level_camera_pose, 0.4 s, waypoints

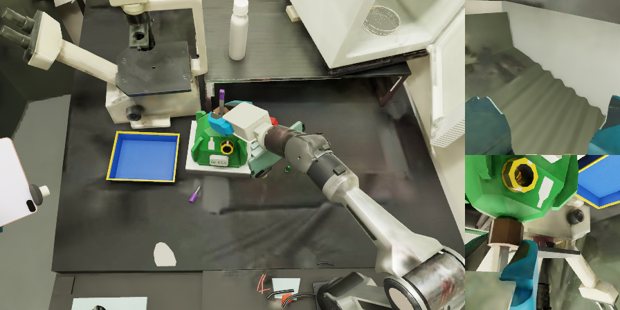R 4 644 445, -54 60 59, -74 1 -68, 37. L -497 677 242, -36 82 44, 22 54 -81, 25. Camera 846, 4 89 46, 100 -5 0
R501661361446560559426501432037 L376669310464582544522554419025

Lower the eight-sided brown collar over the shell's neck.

R501657362446560560426501433031 L376669311464582544522554419026
